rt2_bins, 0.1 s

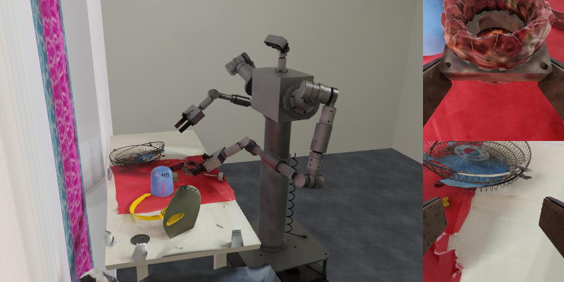R 372 -436 164, 78 1 -63, 3 -100 1, 78. L 399 1 81, 66 -48 -58, -59 -81 -1, 71. Camera 940 1674 876, -32 -88 -34, -94 34 0

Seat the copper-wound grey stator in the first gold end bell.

0 128 128 128 128 128 128 1 131 136 126 128 127 119 154
